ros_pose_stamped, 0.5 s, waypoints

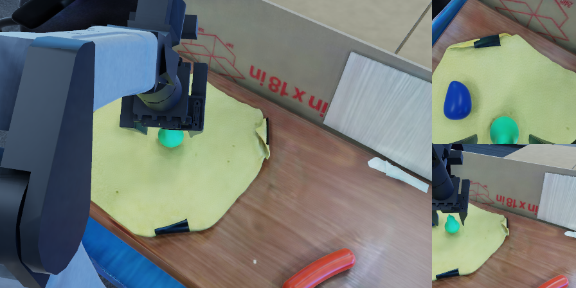R 301 162 42, 42 28 -86, 55 -84 0, 69. Camera 0 -162 591, 48 36 -80, 61 -80 0
pose: {position: {x: 0.3015, y: 0.1617, z: 0.0420}, orientation: {x: -0.925, y: -0.275, z: -0.251, w: 0.075}}
gripper: {position: 0.0691}

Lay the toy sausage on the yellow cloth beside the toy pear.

pose: {position: {x: 0.2591, y: 0.0064, z: 0.0924}, orientation: {x: -0.959, y: -0.044, z: -0.279, w: 0.013}}
gripper: {position: 0.0740}
